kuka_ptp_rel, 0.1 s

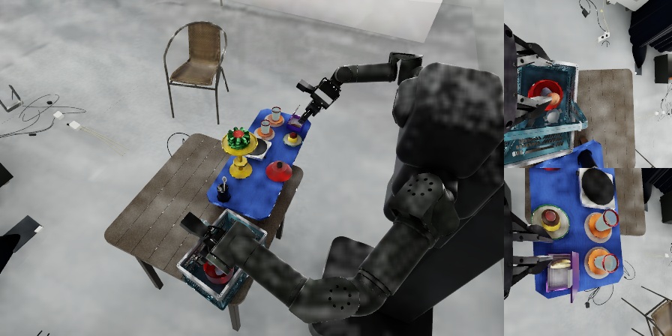R joints -25 -73 34 -96 -106 49 -29, 461 -416 222, 46 5 -88, -6 -99 -9, 25. L joints -51 61 -47 -83 84 65 14, 551 404 257, 47 -9 -88, -14 -99 2, 55. Camera 228 750 1192, 26 -60 -75, -92 -39 0

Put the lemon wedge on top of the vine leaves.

R: PTP_REL {A1 0.51, A2 -0.51, A3 -0.02, A4 0.25, A5 0.85, A6 -0.71, A7 2.08}
R: GRIP(24.1)
L: PTP_REL {A1 -0.39, A2 0.20, A3 0.34, A4 -1.09, A5 0.94, A6 0.80, A7 0.60}
L: GRIP(55.3)
